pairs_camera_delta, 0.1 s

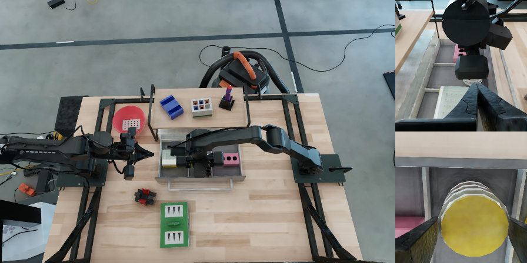R 11 145 1003, 3 49 87, -100 3 2, 60. L -174 86 873, 92 11 38, 7 90 -43, 0. Camera 1029, -3 -43 -90

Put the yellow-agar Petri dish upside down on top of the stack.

R: position x=+0 y=+1 z=+1 rotation rx=-0.2 ry=+0.3 rz=+0.3 grip=-40 | L: rotation rx=+0.0 ry=+0.1 rz=+0.0
